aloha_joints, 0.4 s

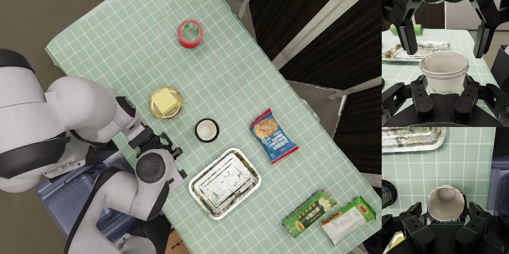R joints 26 -9 15 -160 4 151 78, 290 -8 110, 0 -1 -100, -100 -6 0, 85. L joints -24 19 12 -162 -111 106 134, 288 -5 53, 14 -93 -34, -99 -15 0, 62. Camera 391 -19 1036, 5 7 -100, 84 -54 0
[-0.410, 0.340, 0.211, -2.819, -1.931, 1.853, 2.341, 0.73, 0.457, -0.163, 0.259, -2.793, 0.073, 2.634, 1.369, 1.00]

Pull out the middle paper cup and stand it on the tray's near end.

[-0.410, 0.340, 0.211, -2.819, -1.931, 1.853, 2.341, 0.72, 0.456, -0.136, 0.258, -2.787, 0.085, 2.641, 1.356, 0.97]
